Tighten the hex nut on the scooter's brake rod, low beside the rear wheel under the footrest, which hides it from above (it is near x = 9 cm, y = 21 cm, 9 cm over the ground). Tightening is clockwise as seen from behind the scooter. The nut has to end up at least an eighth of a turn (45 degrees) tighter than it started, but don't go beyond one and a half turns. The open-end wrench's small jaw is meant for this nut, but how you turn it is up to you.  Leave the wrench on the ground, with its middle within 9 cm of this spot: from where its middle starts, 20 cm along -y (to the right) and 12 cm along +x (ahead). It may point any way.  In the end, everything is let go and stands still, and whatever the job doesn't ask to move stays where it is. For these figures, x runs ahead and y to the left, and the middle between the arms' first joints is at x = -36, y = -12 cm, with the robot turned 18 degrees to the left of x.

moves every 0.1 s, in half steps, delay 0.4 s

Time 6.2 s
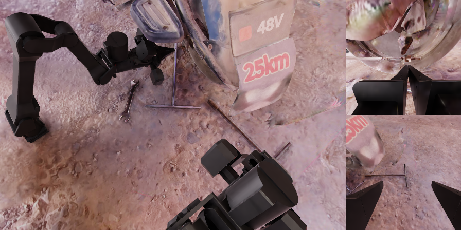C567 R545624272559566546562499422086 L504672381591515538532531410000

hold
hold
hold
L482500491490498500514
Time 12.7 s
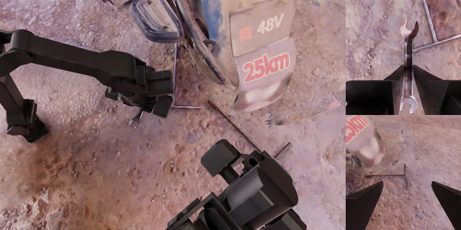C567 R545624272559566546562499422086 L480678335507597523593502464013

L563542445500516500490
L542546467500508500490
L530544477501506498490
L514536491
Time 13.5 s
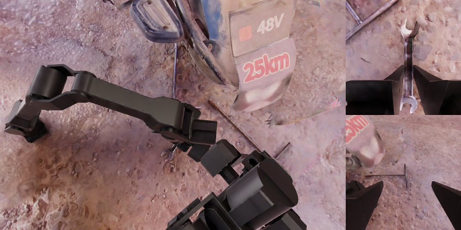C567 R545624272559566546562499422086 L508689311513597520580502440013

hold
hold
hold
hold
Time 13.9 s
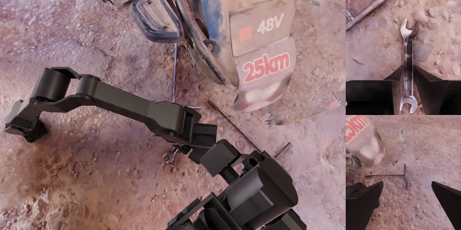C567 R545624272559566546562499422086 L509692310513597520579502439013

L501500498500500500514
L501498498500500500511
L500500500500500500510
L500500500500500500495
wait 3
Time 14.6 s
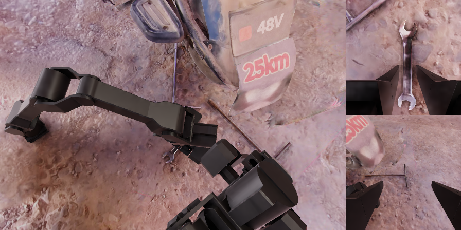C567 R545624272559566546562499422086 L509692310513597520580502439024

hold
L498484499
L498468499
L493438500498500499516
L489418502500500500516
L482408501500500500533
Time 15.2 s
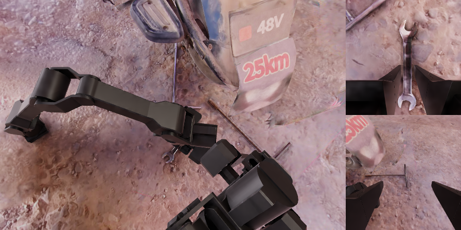C567 R545624272559566546562499422086 L509692310513597520580502439022

L474408501500500500523
L472428501500500500536
L472444501500500500518
L480468500500500500511
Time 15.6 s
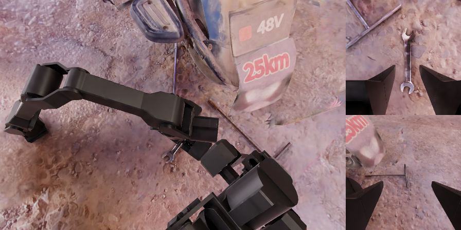C567 R545624272559566546562499422086 L508679310513597520579502439046

L488480499
L496492499
L499496502
hold
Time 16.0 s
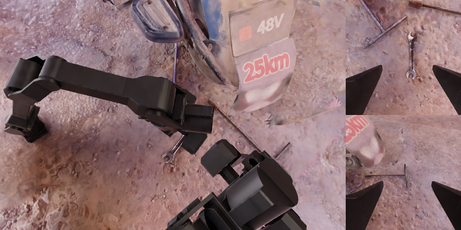C567 R545624272559566546562499422086 L503666311513597520579502439088

hold
hold
hold
hold
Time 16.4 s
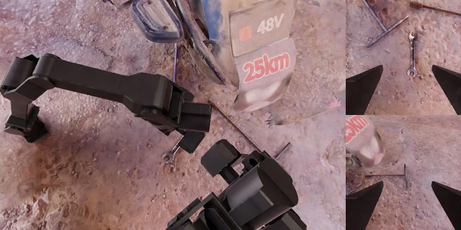C567 R545624272559566546562499422086 L502664311513597520579502439087

hold
hold
hold
hold
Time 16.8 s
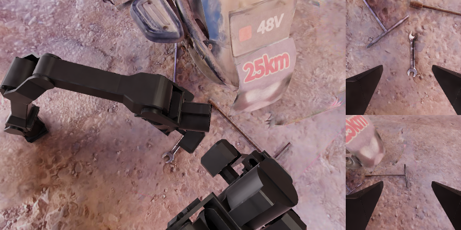C567 R545624272559566546562499422086 L502664311513597520579502439087

hold
hold
hold
hold
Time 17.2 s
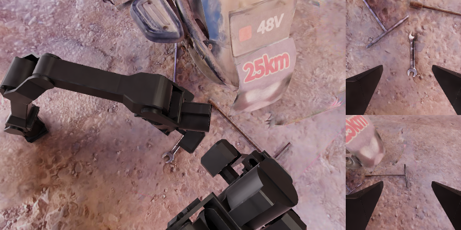C567 R545624272559566546562499422086 L502664311513597520579502439087

done
